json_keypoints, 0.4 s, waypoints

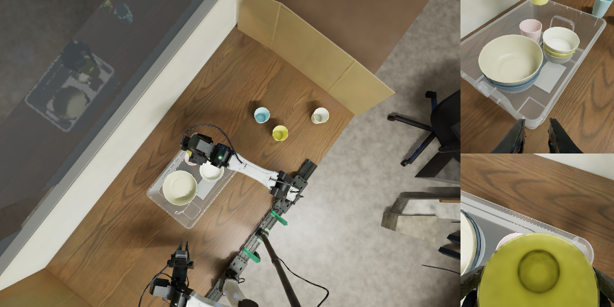R 502 -138 237, 52 21 -83, 35 -94 -1, 77. L 281 207 261, 48 -73 -49, -83 -55 1, 20. Camera 307 -146 1443, 5 -6 -100, -79 -61 0
{"right": {"points": [439.4, -163.2, 336.0, 484.8, -92.7, 237.3, 519.2, -183.9, 236.1]}, "left": {"points": [223.7, 294.9, 319.5, 264.2, 196.3, 260.8, 297.6, 218.4, 260.5]}}

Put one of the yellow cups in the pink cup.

{"right": {"points": [434.9, -126.1, 306.7, 485.0, -63.8, 207.3, 511.7, -146.2, 206.7]}, "left": {"points": [223.7, 294.9, 319.5, 264.1, 196.3, 260.8, 297.7, 218.5, 260.5]}}
